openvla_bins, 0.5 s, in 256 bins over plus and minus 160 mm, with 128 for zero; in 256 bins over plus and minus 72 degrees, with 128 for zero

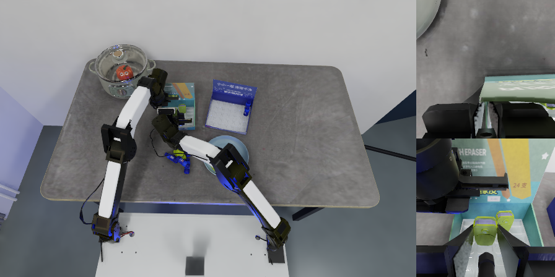R -154 -117 1082, -3 -61 79, 100 -2 2, 31. L -213 -159 1126, -1 14 99, 100 -1 2, 2. Camera 981, 2 -47 -88

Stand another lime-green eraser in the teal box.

127 123 136 128 128 128 54 128 128 128 128 128 128 1
